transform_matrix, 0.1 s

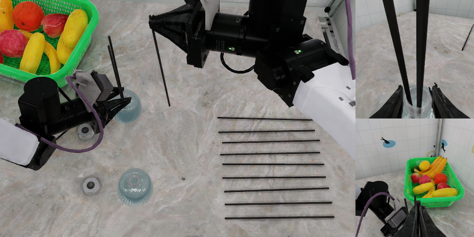R 368 -18 322, 34 91 -22, 93 -36 -3, 3. L 378 54 75, 51 -84 -21, -85 -52 1, 29. Camera 4 -5 708, 45 -9 -89, -3 -100 9
right matrix: 0.104 0.934 0.341 0.368 0.197 -0.355 0.914 -0.018 0.975 -0.028 -0.221 0.322; gripper: 0.003
left matrix: 0.116 -0.855 0.506 0.378 -0.172 -0.519 -0.837 0.054 0.978 0.009 -0.207 0.075; gripper: 0.029

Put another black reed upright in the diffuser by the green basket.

right matrix: -0.006 0.934 0.357 0.355 -0.006 -0.357 0.934 -0.014 1.000 0.004 0.008 0.360; gripper: 0.000
left matrix: 0.117 -0.854 0.507 0.378 -0.172 -0.520 -0.836 0.054 0.978 0.011 -0.208 0.075; gripper: 0.018
